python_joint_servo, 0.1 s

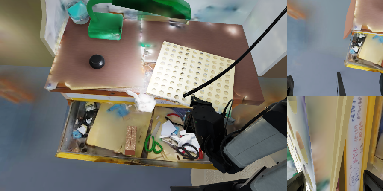R joints 28 103 6 58 29 115, 290 -251 -11, 83 -12 -54, -53 14 -84, 65. L joints 13 76 98 -84 7 12, 272 354 308, 47 -1 -88, -1 -100 1, 98. Camera 67 -9 545, 45 -12 -89, -13 -99 7
right.servo_j([0.482, 1.798, 0.112, 1.016, 0.514, 2.005])
right.gripper.move(0.065)
left.servo_j([0.232, 1.334, 1.707, -1.469, 0.119, 0.208])
left.gripper.move(0.098)

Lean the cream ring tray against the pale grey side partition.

right.servo_j([0.498, 1.816, 0.101, 1.118, 0.578, 2.010])
right.gripper.move(0.064)
